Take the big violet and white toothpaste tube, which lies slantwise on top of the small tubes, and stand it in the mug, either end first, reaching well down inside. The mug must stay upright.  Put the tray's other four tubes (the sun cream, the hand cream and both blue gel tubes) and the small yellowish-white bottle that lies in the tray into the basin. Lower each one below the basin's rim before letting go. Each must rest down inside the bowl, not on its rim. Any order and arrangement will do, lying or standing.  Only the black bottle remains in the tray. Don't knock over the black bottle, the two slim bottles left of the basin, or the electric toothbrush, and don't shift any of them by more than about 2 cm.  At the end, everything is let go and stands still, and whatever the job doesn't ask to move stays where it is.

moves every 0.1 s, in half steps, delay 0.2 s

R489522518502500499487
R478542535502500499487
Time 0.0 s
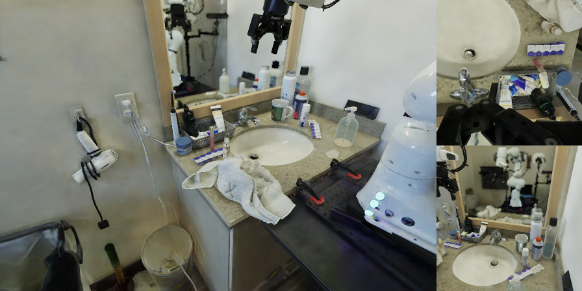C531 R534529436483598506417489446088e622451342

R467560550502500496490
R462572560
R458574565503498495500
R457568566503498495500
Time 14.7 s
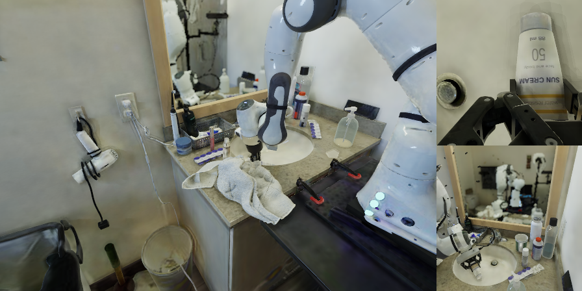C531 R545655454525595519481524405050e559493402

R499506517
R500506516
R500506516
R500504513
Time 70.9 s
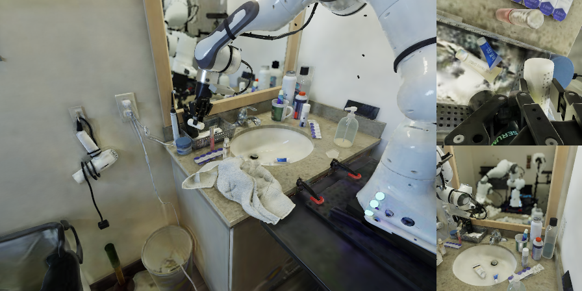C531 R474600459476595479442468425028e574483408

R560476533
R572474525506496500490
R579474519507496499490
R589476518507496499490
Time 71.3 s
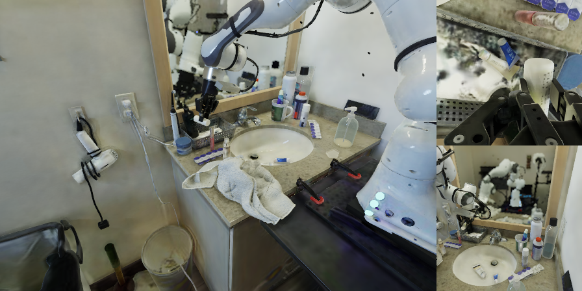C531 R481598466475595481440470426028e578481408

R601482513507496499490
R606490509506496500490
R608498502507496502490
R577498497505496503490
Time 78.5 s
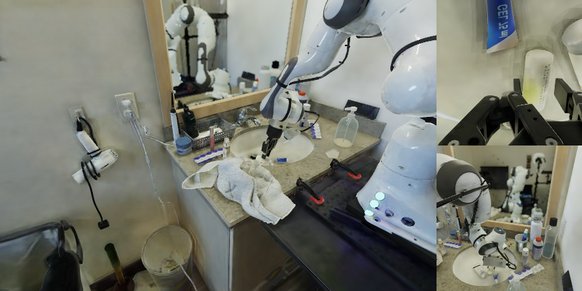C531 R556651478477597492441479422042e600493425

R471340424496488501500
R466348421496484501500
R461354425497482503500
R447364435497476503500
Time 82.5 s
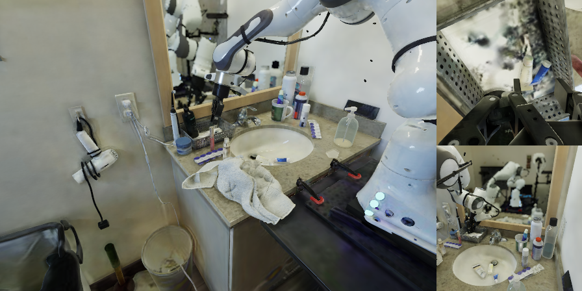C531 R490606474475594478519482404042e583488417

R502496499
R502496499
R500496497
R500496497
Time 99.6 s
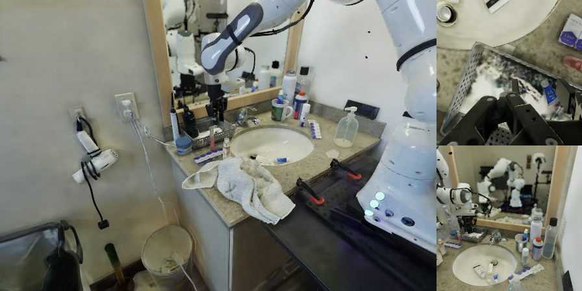C531 R493603466507599493445498416046e570482402

R458516497499504496500
R463514497
R470514499
R476512500
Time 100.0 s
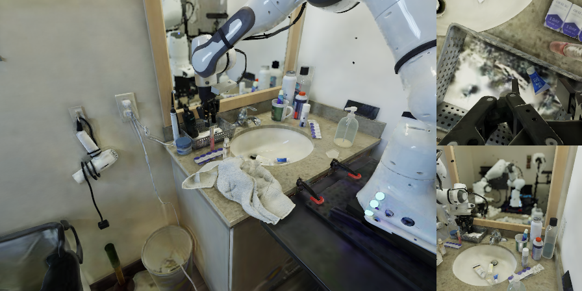C531 R486604464508600494444499417046e566485402

R480512501
R483512502
R483512502
R482510500498500494500
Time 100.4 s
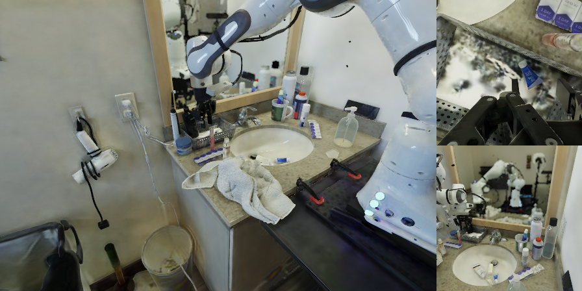C531 R483605463508600494443499418046e564487402

R487510500
R491510502
R497510505
R501508507
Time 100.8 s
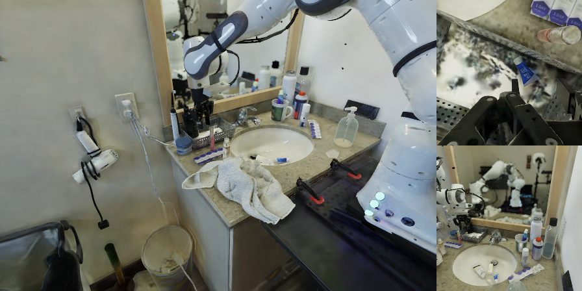C531 R481605462509599494443500418046e563489402

R502508506
R501506504
R500504503
hold
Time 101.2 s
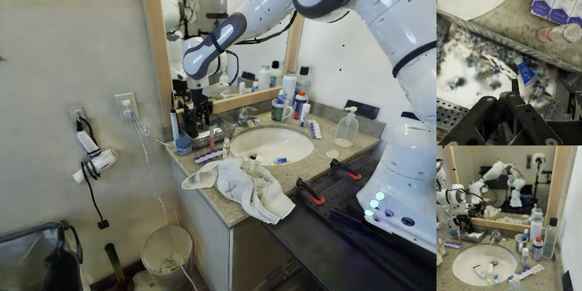C531 R481606463510599493443500418046e562490402

hold
hold
hold
hold
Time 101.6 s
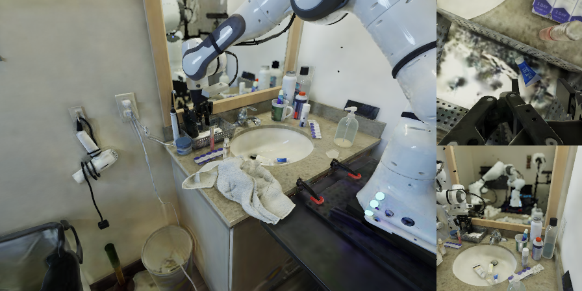C531 R481606463511599493443500418046e561491402

R493520498502486506494
R484540500504474510494
R477564501506466513500
R477576498507464515500
R482564497506470513500
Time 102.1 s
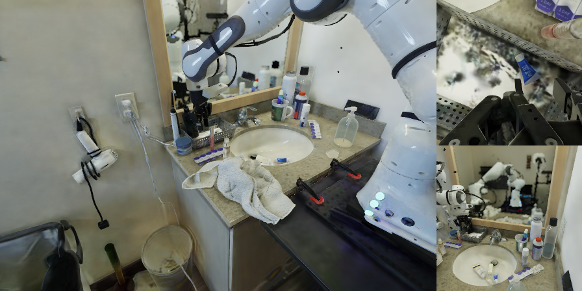C531 R479611464508600496452500412040e561493403

R488554495504480510500
R490542495502488509500
R493534495501492507500
R493526495501494507500
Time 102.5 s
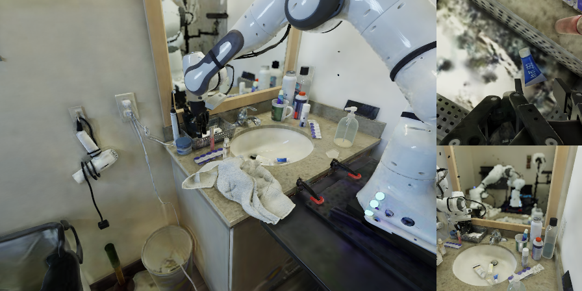C531 R478620464506600498461501408040e559496404

R493522495501494507500
R495520497501496507500
R495520497500496506500
R495522497500498506500
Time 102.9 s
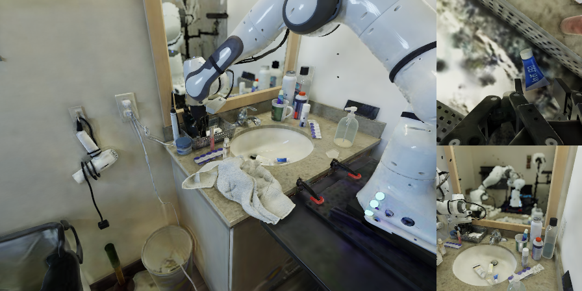C531 R477623464505600498462501407040e559498405

R495522497500498506500
R494520500501498507500
R493514501501498507500
R493508501501498504500
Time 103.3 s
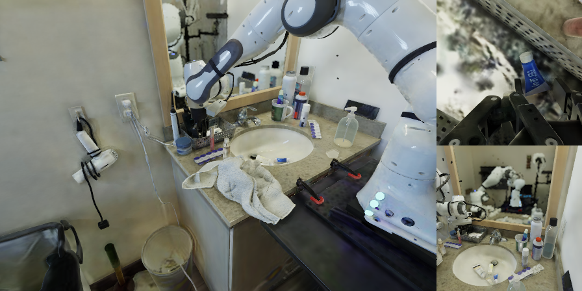C531 R478626463505600498462500407040e558499405

R493504501
R493502501
R493502501
R493502501
R493502501
R494502500
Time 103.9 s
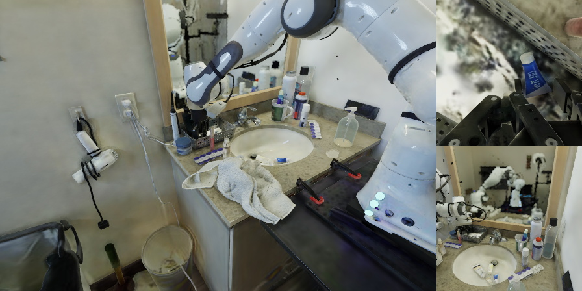C531 R478627463505600499463501407040e558500405

hold
hold
hold
hold
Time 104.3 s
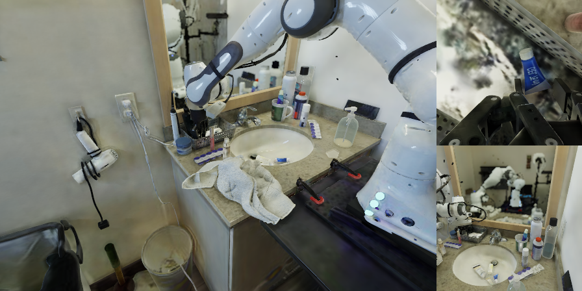C531 R477627463504600499463500407040e558500406

hold
hold
hold
hold
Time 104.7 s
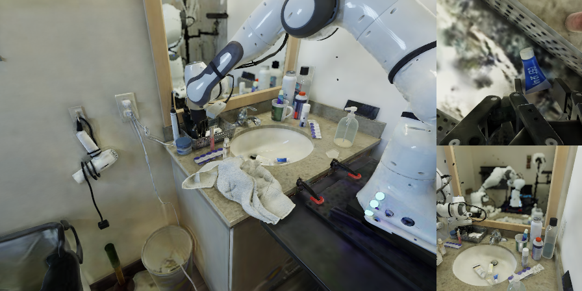C531 R477627464503600499463500407040e558500406

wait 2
R503502497500500500460
R503502497500500500460
R503502497500500500464
R506504498500500500470
R506504498500500500470
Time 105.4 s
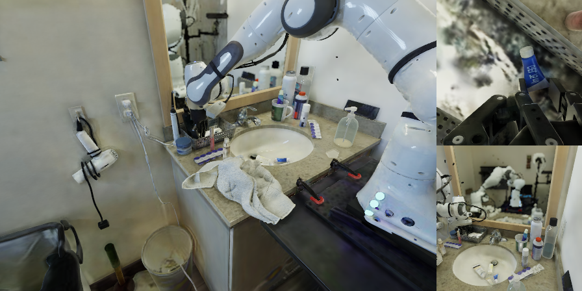C531 R476626464503600499463500407031e559499406

R506504498500500500470
R506504498
R506504498
R506504498
R506504498
R507480499
R507458499
R514426501
R517396501
R524368500
R532354494
R531386489
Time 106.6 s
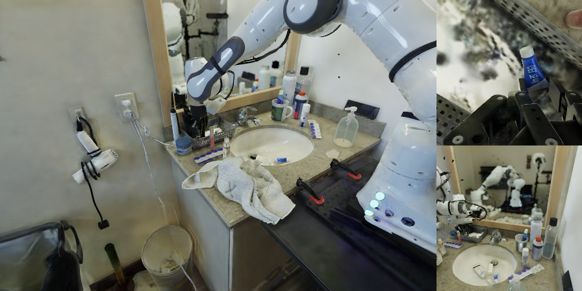C531 R477616466502600500464501407030e561494405

R525422483
R520458480
R514478480493502498490
R510484481493502498490
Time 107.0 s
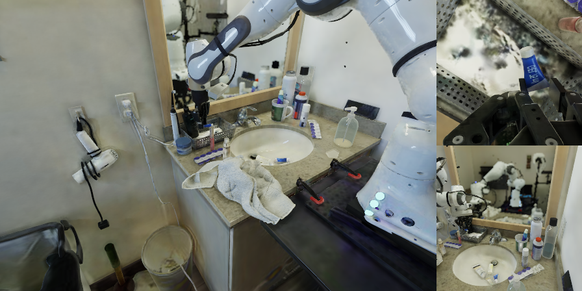C531 R479606467502600501464502407030e564488403

R507480486
R504478489
R503480492
R503486495
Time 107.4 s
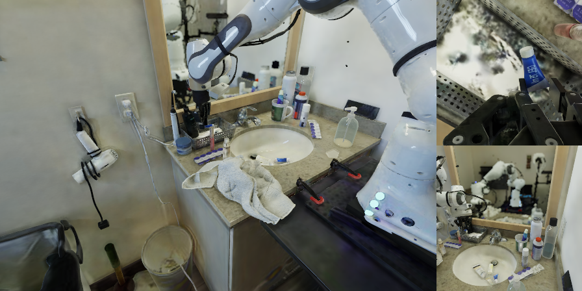C531 R480606465503600499463500407030e565487403

R503494497
hold
R500506500
R498506501
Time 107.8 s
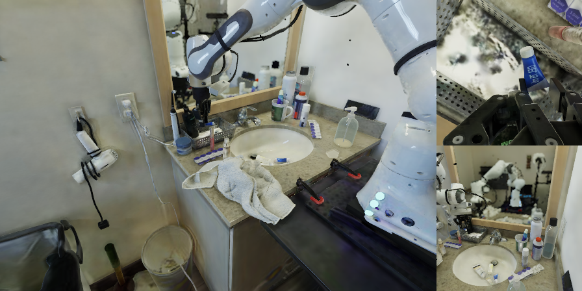C531 R480604464503600498463499407030e565486402

R497504503
R495502504
R495502504
R495502504
R495502504
R495502504
R525500507497492503490
R555498511494486505490
R581494512491482505490
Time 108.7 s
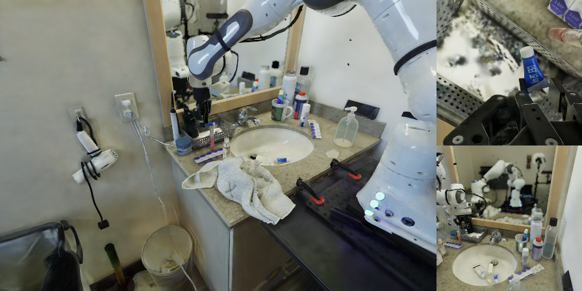C531 R482604465503600497465498406030e567485403

R600492509490480506490
R605488499490478506490
R604486492490478506490
R601492479490478506490
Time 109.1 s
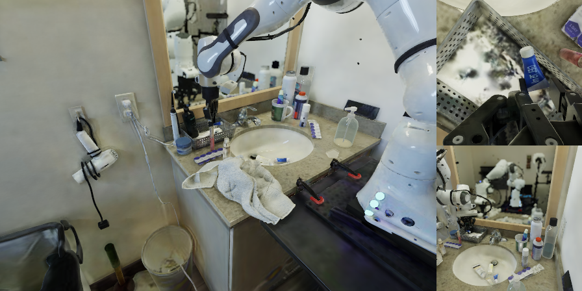C531 R493605468502600492473492404030e572482405

R599498470490476506490
R597504466490476506490
R596508462490476506490
R595512457490476506490
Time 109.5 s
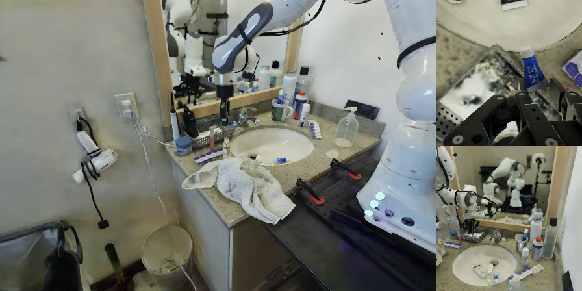C531 R508606466501599484485485402030e580477406

R594512456490478506490
R591516453490478506490
R590516451491478508490
R587518451491478508490
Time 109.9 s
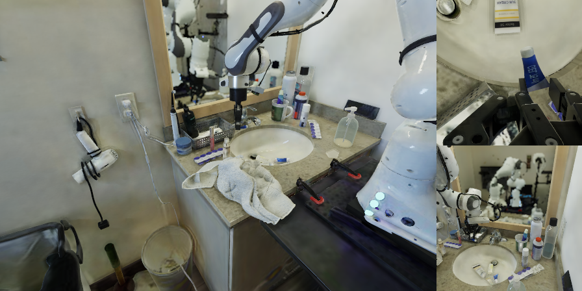C531 R523610460500597476499476403030e587474406

R586522452491476508490
R584524451490476506490
R581526453490476506490
R577532455488474508490
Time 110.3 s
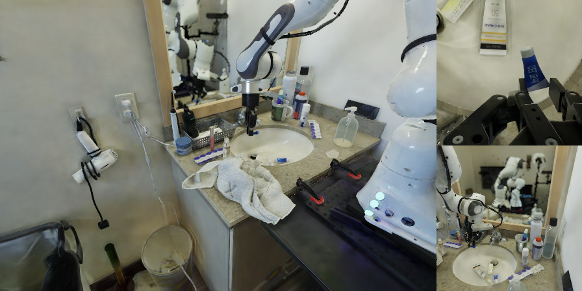C531 R536614453501595469512469406030e592472406

R574538457489472509490
R570540458489472509490
R562552462487472509490
R556564464487470509490
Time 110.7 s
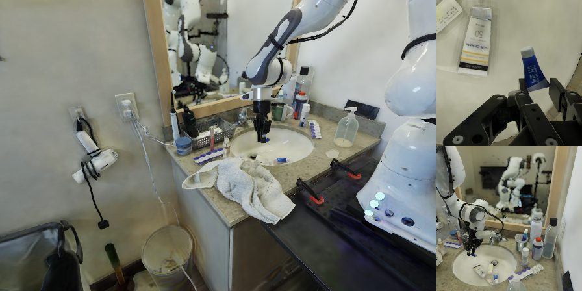C531 R547619447502593462525463411030e595472408

R545564472488472508490
R540574476485470507490
R538582480485468507490
R534576487487470506490
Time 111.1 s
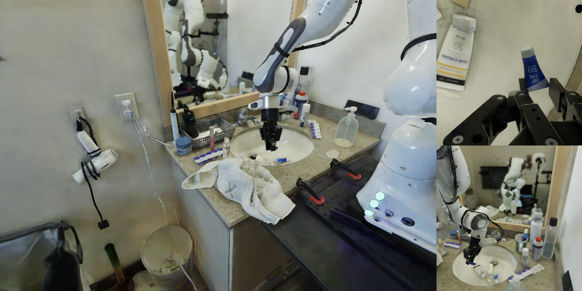C531 R555628440505589454541457420030e598476412

R527582495488474505490
R523582502491480502490
R520578504493482501490
R517566507496486501490
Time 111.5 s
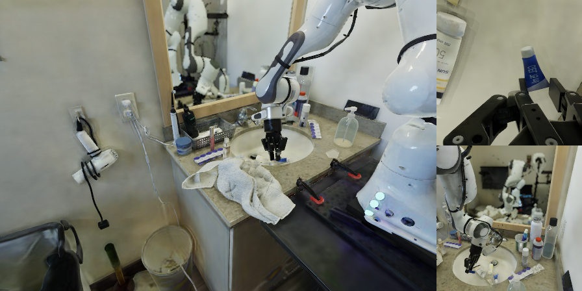C531 R559638437507586449552453428030e598483418

R513560512499490498490
R509552516502494499490
R507548518
R507542518
